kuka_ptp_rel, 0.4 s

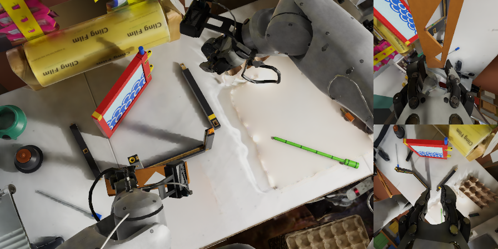R joints 66 -65 -66 -72 63 -31 56, 541 -187 283, 30 49 -82, 69 -70 -17, 26. L joints 116 68 -152 -118 -8 -13 -68, 379 74 215, 50 9 -86, -86 19 -48, 44. Camera 200 2 1063, 28 -12 -95, -39 -92 0

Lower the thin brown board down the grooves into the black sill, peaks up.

R: GRIP(25.9)
L: PTP_REL {A1 3.12, A2 4.37, A3 4.08, A4 4.67, A5 11.84, A6 7.40, A7 6.31}
L: GRIP(34.1)
